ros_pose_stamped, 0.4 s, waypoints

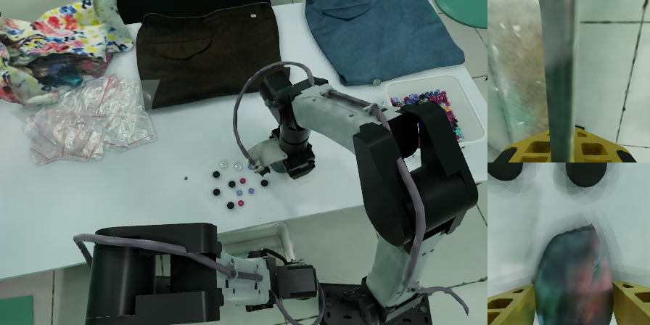R 303 -69 12, 0 -1 -100, 90 44 0, 49. L 45 2 -86, 11 4 -99, -97 -22 -12, 3. Camera -12 -11 709, 40 6 -91, 4 -100 -5
right_pose: {position: {x: 0.3030, y: -0.0691, z: 0.0123}, orientation: {x: 0.529, y: 0.849, z: -0.003, w: 0.002}}
right_gripper: {position: 0.0490}
left_pose: {position: {x: 0.0452, y: 0.0019, z: -0.0861}, orientation: {x: -0.782, y: 0.621, z: -0.031, w: 0.051}}
left_gripper: {position: 0.0029}

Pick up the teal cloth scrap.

right_pose: {position: {x: 0.3158, y: -0.0570, z: 0.0541}, orientation: {x: 0.625, y: 0.781, z: -0.002, w: -0.001}}
right_gripper: {position: 0.0075}
left_pose: {position: {x: 0.0452, y: 0.0021, z: -0.0860}, orientation: {x: -0.781, y: 0.621, z: -0.033, w: 0.048}}
left_gripper: {position: 0.0000}
